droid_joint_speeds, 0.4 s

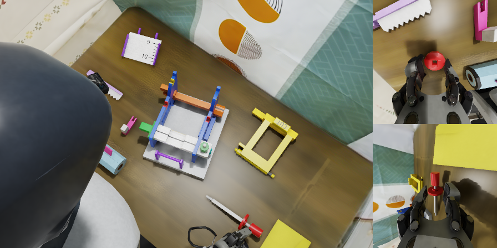R joints -103 -33 35 -121 37 -7 -80, 241 -312 51, 78 -39 -49, -56 -10 -82, 40. L joints 41 -19 -3 -118 16 30 -35, 287 275 27, 26 -11 -96, -32 -95 2, 47. Camera 113 -203 1105, 28 19 -94, 55 -83 0

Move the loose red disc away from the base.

[0.00, 0.00, 0.00, 0.00, 0.00, 0.00, 0.00, 0.68, 0.02, -0.05, 0.02, 0.07, 0.01, -0.01, 0.04, 0.97]
